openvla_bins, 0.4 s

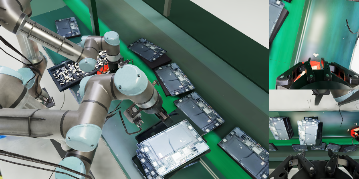R 97 86 821, 36 36 86, -56 -65 51, 87. L -115 -66 1349, -1 64 77, -67 57 -47, 46. Camera 1096, 1 -63 -77

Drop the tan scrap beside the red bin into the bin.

128 128 128 128 128 128 253 128 128 128 128 128 128 133
